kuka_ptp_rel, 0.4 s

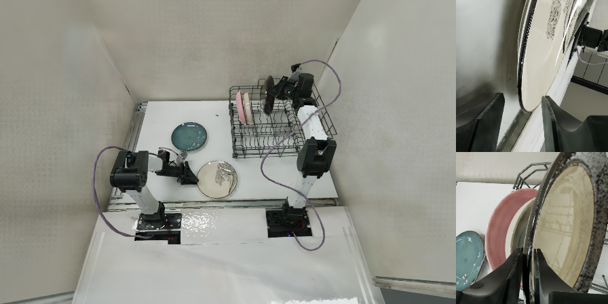R joints -5 110 103 -10 -33 21, 561 -248 300, 84 48 -25, 32 -81 -49, 9. L joints -1 100 33 -15 65 -10, 197 146 29, 4 -91 -42, 5 -42 91, 34. Camera -182 2 952, 51 -3 -86, -3 -100 2

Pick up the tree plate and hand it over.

R: PTP_REL {A1 -0.11, A2 -0.16, A3 -6.34, A4 5.38, A5 0.55, A6 -1.23}
R: GRIP(0.0)
L: PTP_REL {A1 -2.88, A2 0.08, A3 -1.55, A4 7.24, A5 -0.68, A6 -6.21}
